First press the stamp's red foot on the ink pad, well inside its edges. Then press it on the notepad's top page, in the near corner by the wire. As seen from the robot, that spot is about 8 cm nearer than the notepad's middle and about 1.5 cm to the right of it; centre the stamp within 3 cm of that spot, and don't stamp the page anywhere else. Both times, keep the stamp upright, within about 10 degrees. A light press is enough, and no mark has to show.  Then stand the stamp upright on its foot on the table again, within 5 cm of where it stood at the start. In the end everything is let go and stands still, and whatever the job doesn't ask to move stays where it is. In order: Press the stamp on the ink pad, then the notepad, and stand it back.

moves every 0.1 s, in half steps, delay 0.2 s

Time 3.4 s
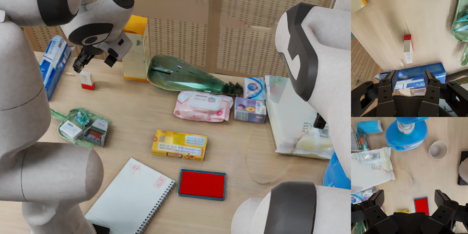C552 R578684400499600497474497404085e546596289 L430731484455587521458500409046e437597389

hold
hold
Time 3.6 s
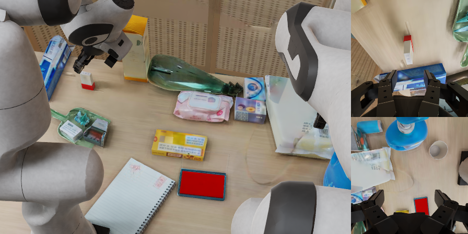C552 R578684400499600497474497404085e546596289 L430731484455587521458500409046e437597389

hold
L498512502
L499526504500498500500
L499542504500496500500
L501544506
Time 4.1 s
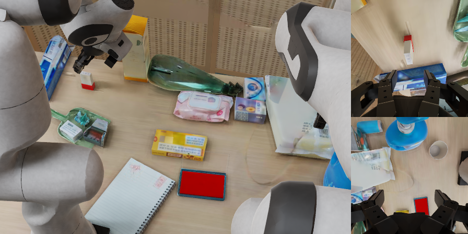C552 R578684400499600497474497404085e546596289 L429733484455587521459500409046e438598391

L501536506500496500500
L501526504
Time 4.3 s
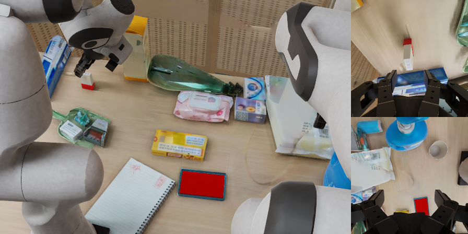C552 R578684400499600497474497404085e546596289 L430738484454587520460500408046e438600395

L499516504
L500514502
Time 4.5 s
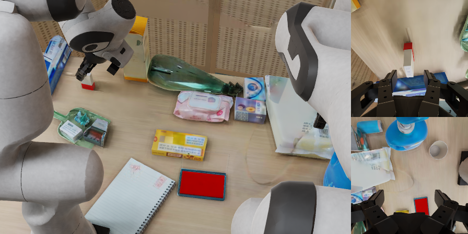C552 R578684400499600497474497404085e546596289 L429741484454587519461500408046e438601397

L500514502502498500500
L501516504
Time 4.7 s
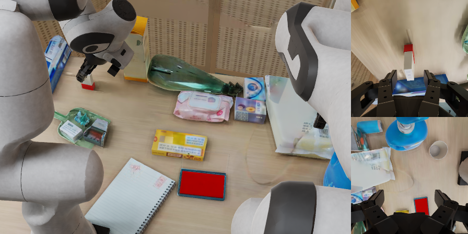C552 R578684400499600497474497404085e546596289 L429742484454587519461500408046e438602398

L501516504
L499516504500498500500
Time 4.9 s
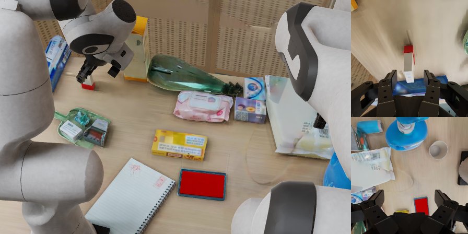C552 R578684400499600497474497404085e546596289 L430744485454587519462500407046e438602399

L498514502
L500510502500498500460
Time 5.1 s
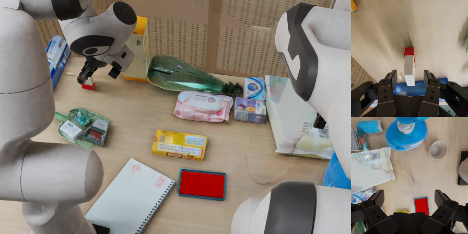C552 R578684400499600497474497404085e546596289 L429745485454587519463500407046e439603401

L502502502500500500460
L500500502500500500460
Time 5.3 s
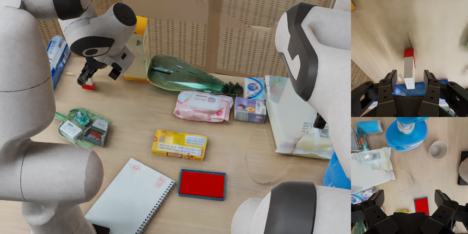C552 R578684400499600497474497404085e546596289 L429746485454587519463500407042e439604402

L500500500500500500467
L500500500500500500477
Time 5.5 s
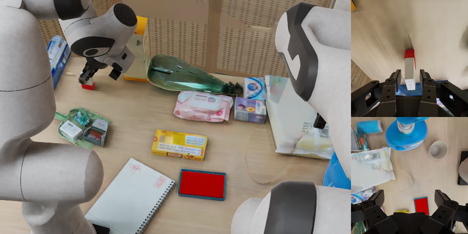C552 R578684400499600497474497404085e546596289 L430746485454587519463500407023e439604402

L500500500500500500485
L500500500500500500486
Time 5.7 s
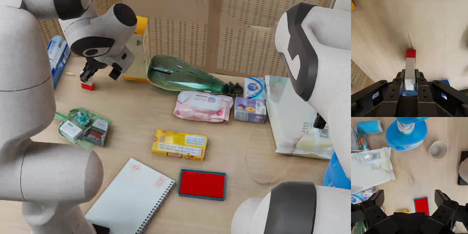C552 R578684400499600497474497404085e546596289 L429746485454587519463500407015e439604402

L500500500500500500486
hold
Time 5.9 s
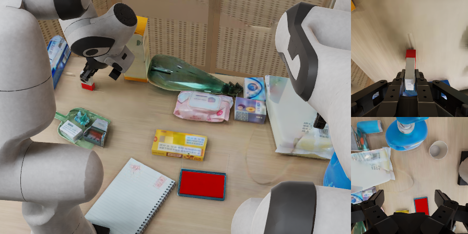C552 R578684400499600497474497404085e546596289 L429746485454587519463500407015e439604402

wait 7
L502484498
L501470496
L520448471
L536438446
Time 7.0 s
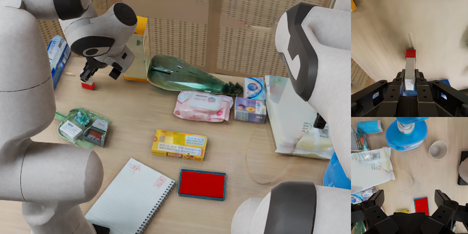C552 R578684400499600497474497404085e546596289 L430744485454587519463501407015e439602399

L549452434
L543468439
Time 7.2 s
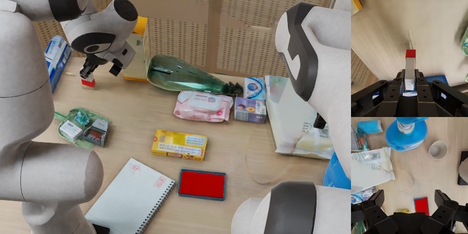C552 R578684400499600497474497404085e546596289 L433738481454587519463501407015e439599393

L538484444
L525488462
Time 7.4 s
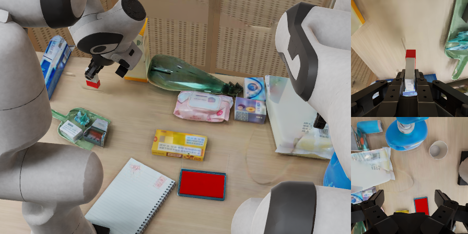C552 R578684400499600497474497404085e546596289 L438734474454587519463501407015e440596387

L528484459498498502490
L535488452
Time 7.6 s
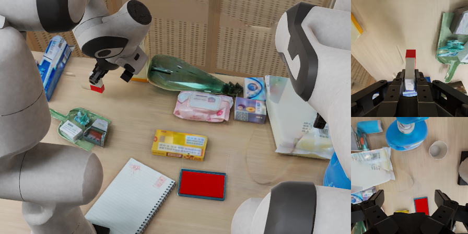C552 R578684400499600497474497404085e546596289 L442733470454587519463501407015e441594383

L547486438
L532486457
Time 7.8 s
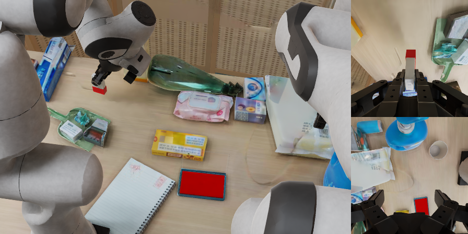C552 R578684400499600497474497404085e546596289 L445732466453587518464500407015e441593380

L524488460
L529492453
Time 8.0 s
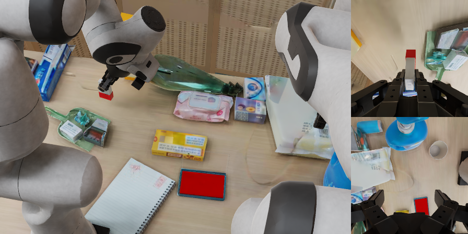C552 R578684400499600497474497404085e546596289 L449730460453586519463500407015e442592376

L545488439
L532486457
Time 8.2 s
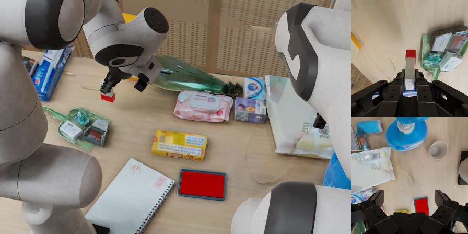C552 R578684400499600497474497404085e546596289 L452730456453587518464500407015e442591373

L527490462
L529492453
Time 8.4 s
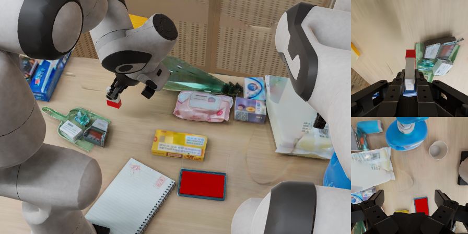C552 R578684400499600497474497404085e546596289 L457728451453586519463500407015e443591369

L545488437
L532486455
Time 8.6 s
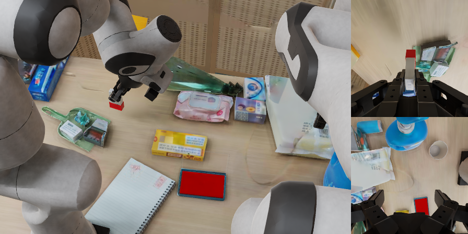C552 R578684400499600497474497404085e546596289 L459728447453587518464500407015e443590366

L527490462500496500490
L530492455
